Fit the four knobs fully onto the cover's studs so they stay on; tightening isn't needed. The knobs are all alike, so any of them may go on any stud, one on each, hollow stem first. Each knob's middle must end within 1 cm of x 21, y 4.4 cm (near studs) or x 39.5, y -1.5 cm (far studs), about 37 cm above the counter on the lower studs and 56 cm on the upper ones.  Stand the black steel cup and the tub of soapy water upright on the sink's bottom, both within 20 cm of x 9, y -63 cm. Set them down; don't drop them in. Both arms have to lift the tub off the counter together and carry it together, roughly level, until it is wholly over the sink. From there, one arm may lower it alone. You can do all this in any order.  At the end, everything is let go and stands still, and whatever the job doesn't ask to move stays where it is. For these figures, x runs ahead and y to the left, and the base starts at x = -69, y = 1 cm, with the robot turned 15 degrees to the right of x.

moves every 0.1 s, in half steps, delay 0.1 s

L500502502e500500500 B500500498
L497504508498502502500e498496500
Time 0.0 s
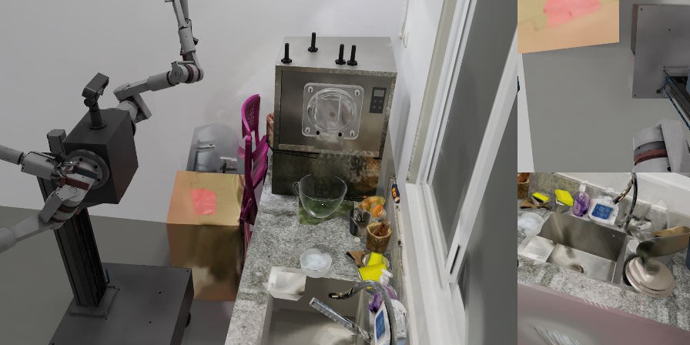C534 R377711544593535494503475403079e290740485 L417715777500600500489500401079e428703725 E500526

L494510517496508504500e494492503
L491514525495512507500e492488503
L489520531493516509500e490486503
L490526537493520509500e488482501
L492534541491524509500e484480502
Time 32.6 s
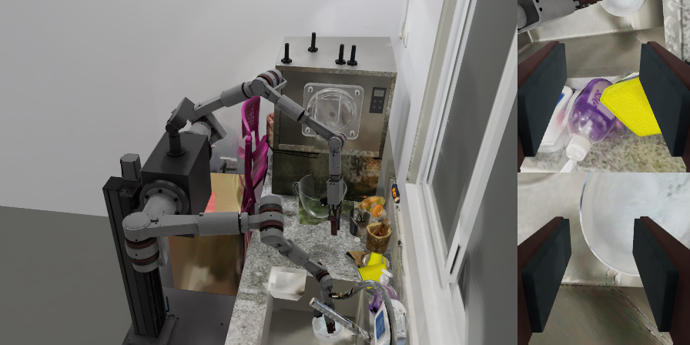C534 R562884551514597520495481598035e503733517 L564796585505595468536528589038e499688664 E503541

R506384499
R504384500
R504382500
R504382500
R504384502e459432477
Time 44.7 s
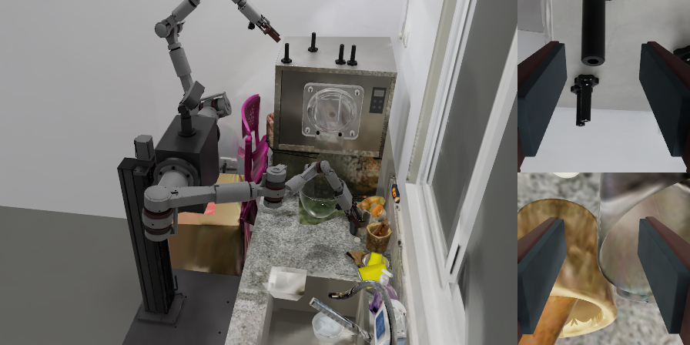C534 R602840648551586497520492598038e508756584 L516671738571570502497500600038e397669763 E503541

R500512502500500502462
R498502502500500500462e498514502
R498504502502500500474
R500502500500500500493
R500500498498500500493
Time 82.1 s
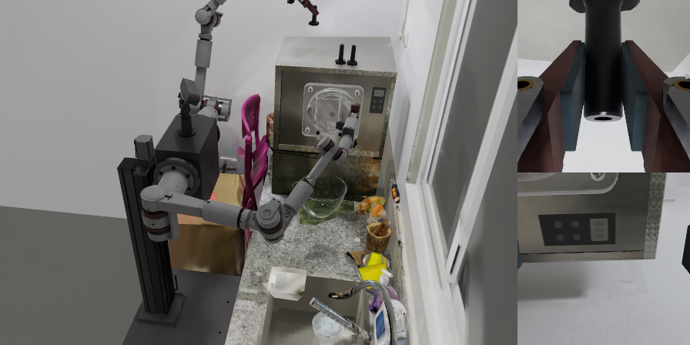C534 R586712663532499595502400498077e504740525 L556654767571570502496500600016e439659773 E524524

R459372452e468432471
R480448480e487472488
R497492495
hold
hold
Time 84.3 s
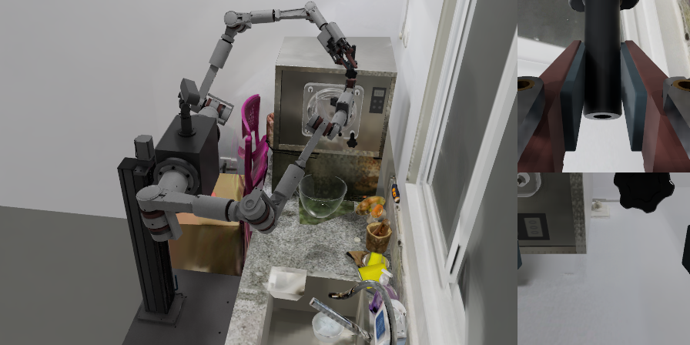C534 R579688654534499594499400499077e498726519 L584679679544547423442580516016e469662773 E524524

L503506490492498506490e504502501
hold
hold
hold
hold
R499494510498500491489
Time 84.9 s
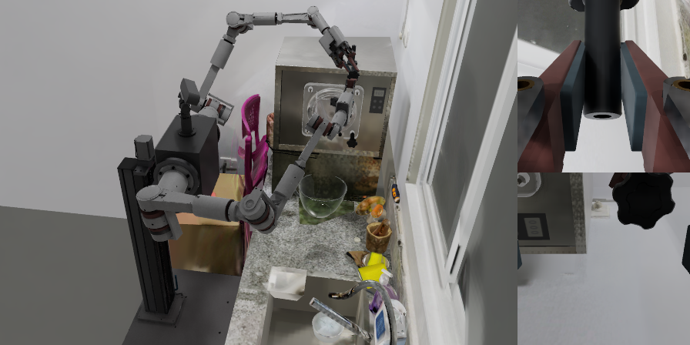C534 R579688654534499594499400499077e499726520 L585681676543545421437577510016e471663773 E524524

R501486519497500481489
R499480527496500476492
R501478529495500478500
R499480527495500478500
R500482525497500479500
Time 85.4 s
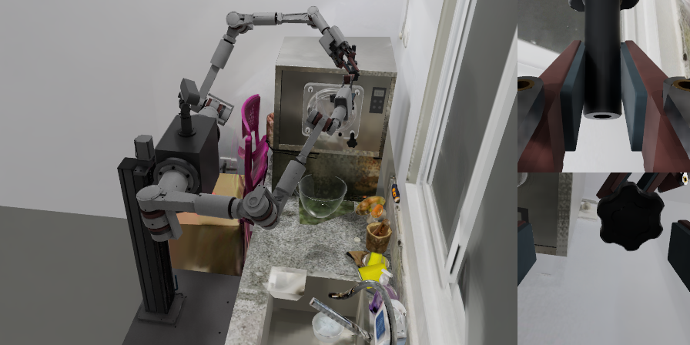C534 R579685659534496594482402503066e500726524 L585681676543545421437577510016e471663773 E524524

R502484523499500487500
R505486522
R503492513
R501498504
hold
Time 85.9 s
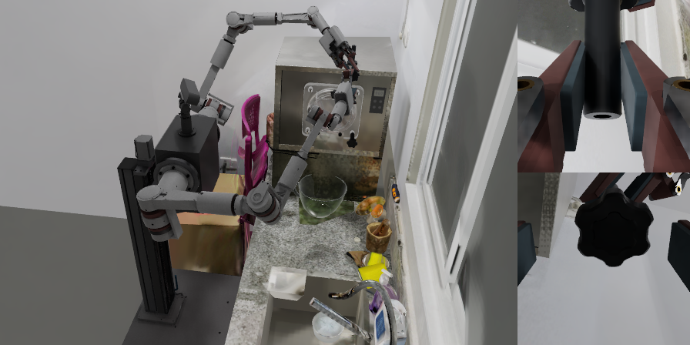C534 R581682664534495594475403503066e502726529 L585681676543545421437577510016e471663773 E524524

hold
hold
R502494509500500500489
R506488518500500500489
R504492524500498500491
R504498524
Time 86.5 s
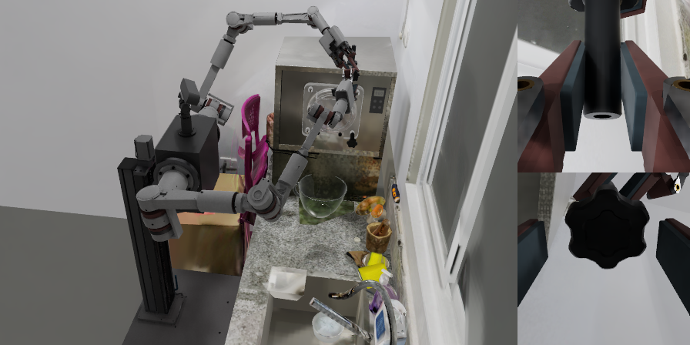C534 R582681666534495594475403503055e503725531 L585681676543545421437577510016e471663773 E524524

R502500515500500500460
R501500504500500500460
R500500500500500500460
R500500500500500500460
R500500500500500500460
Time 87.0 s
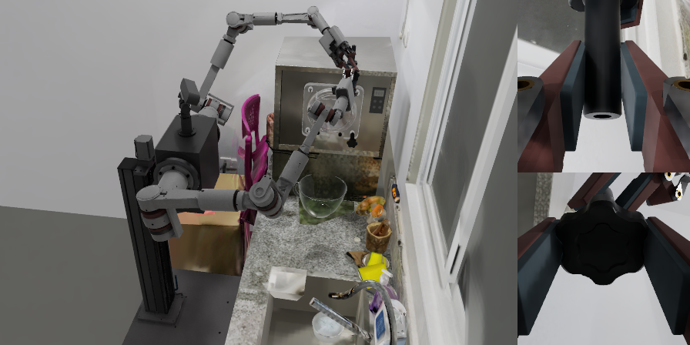C534 R582681669533495594475403503040e503725534 L585681676543545421437577510016e471663773 E524524

R501500498500500500460
L500500500500500500524
L500500500500500500524
L500500500500500500521
hold
hold
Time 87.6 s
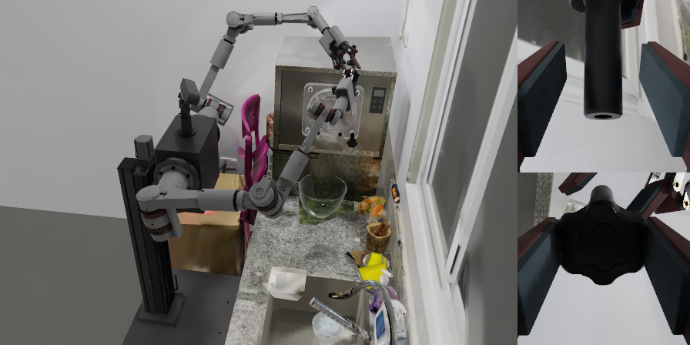C534 R582681669533495594475403503040e503724534 L585681676543545421437577510039e471663773 E524524

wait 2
R499474489 L487462526
R498448477 L477422550
R496460484 L487442534
R499488496 L499486510
hold
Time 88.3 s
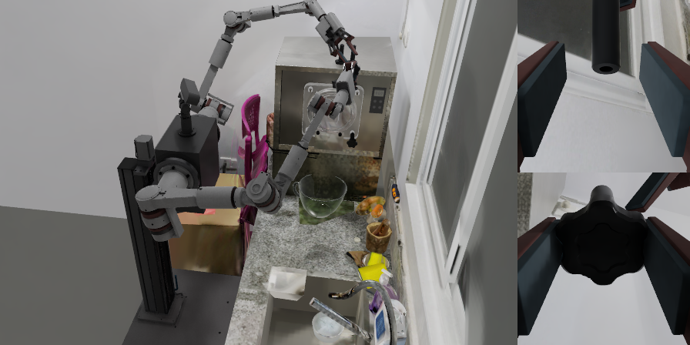C534 R581673666533495594474404504040e503721535 L581670682543544421438578509039e468662774 E524524

hold
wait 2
R518552527501500511490e510520511
R550672585505502530490e531570541
R554764628507500545490e542610562
R523728609505498536490e530596553
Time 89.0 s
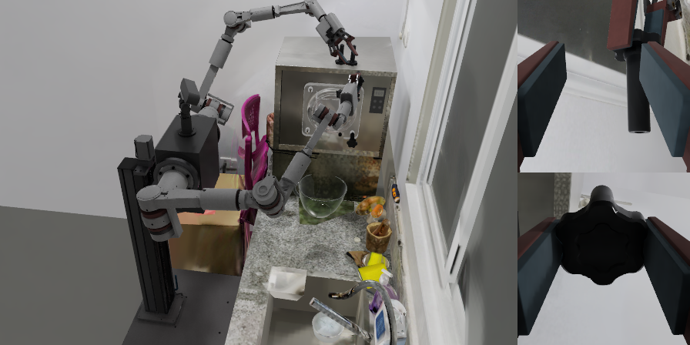C534 R590704680535498594492400500040e506729539 L581670682543544421438578510039e468662774 E524524

R503602550502498515490e512544526
R499520512
hold
hold
hold
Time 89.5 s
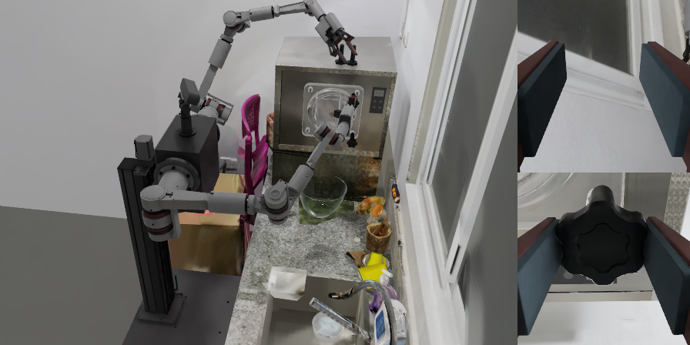C534 R589718689533499594500400499040e509740545 L581670683543544421438578509039e467662773 E524524

hold
L497502503505500497500e497498495
L493512511521504485500e488494491
L488522524541510471500e477490484
L485526541558514462500e466486479
L486524562570518456500e457484474
L484518583580520455500e450484470
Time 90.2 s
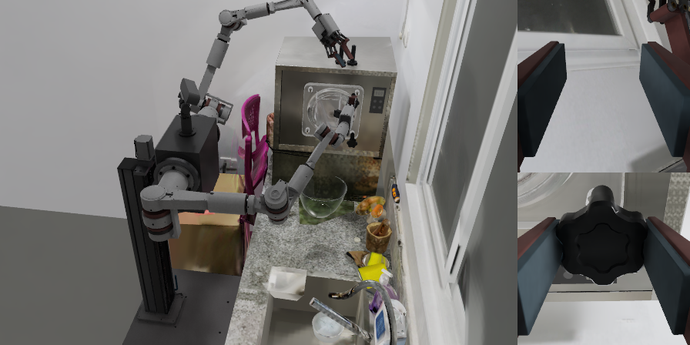C534 R589717688533499594500400499040e509739545 L579677690549559436459580543039e462660770 E524524

L485508602586518457500e444484469
L484492614587516461500e442486470
L481476619585514469500e446490471
L477464616576512477500e449492472
L477460602565508482500e457494476
